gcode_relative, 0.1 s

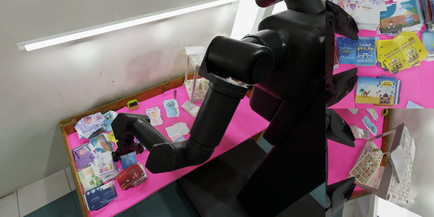R 263 -217 206, 80 14 -58, 16 -99 -2, 82. L 274 476 -1, 17 -3 -99, -14 -99 1, 79. Camera -261 588 919, 59 -34 -73, -50 -86 0

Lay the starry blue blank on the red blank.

T2 G91 G1 X-0.5 Y-2.6 Z-0.9 A0.0 B0.0 C0.0 S77.7
